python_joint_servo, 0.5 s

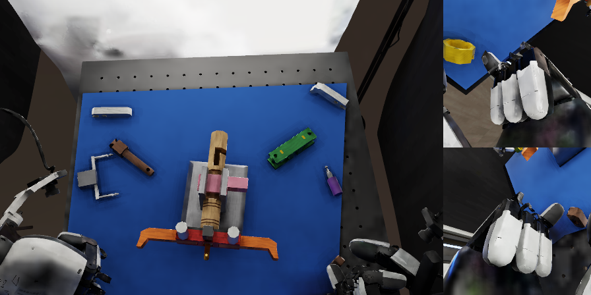R joints -73 -56 69 -69 77 -129, 319 -158 49, 49 41 -77, 66 -75 1, 28, tips 46 101 66, 49 47 72, 27 75 4, 40 74 -11, 54 71 -26. L joints 43 -49 73 98 -82 43, 311 214 41, -14 9 -99, -59 -81 1, 46, tips 28 -112 73, 29 -42 77, 13 -73 13, 26 -76 -3, 41 -77 -15. Camera 174 17 684, 46 -1 -89, -2 -100 0
right.servo_j([-1.269, -0.972, 1.209, -1.200, 1.348, -2.243])
right.gripper.move(0.028)
right.move_thumb(0.046, 0.101, 0.066)
right.move_index(0.049, 0.047, 0.072)
right.move_middle(0.027, 0.075, 0.004)
right.move_ring(0.040, 0.074, -0.011)
right.move_little(0.054, 0.071, -0.026)
left.servo_j([0.749, -0.861, 1.276, 1.712, -1.433, 0.743])
left.gripper.move(0.046)
left.move_thumb(0.028, -0.112, 0.073)
left.move_index(0.029, -0.042, 0.077)
left.move_middle(0.013, -0.073, 0.013)
left.move_ring(0.026, -0.076, -0.003)
left.move_little(0.041, -0.077, -0.015)

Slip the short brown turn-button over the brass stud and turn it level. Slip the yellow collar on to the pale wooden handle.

right.servo_j([-1.300, -1.057, 1.270, -1.178, 1.337, -2.277])
right.gripper.move(0.000)
right.move_thumb(0.047, 0.092, 0.064)
right.move_index(0.049, 0.054, 0.069)
left.servo_j([0.819, -0.930, 1.331, 1.681, -1.423, 0.798])
left.gripper.move(0.006)
left.move_thumb(0.030, -0.104, 0.072)
left.move_index(0.029, -0.048, 0.075)
